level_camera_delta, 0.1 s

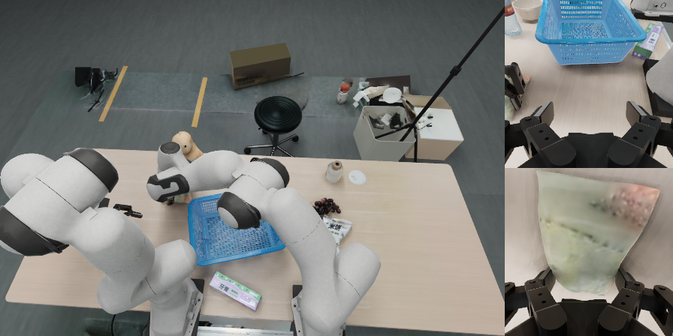R -379 1129 584, -25 96 -8, 32 0 -95, 71. L -427 1007 389, 79 61 2, 7 -6 -100, 85. Camera 1143, -1 84 54, 100 1 0

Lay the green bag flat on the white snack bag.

R502486496499500499471 L500500500
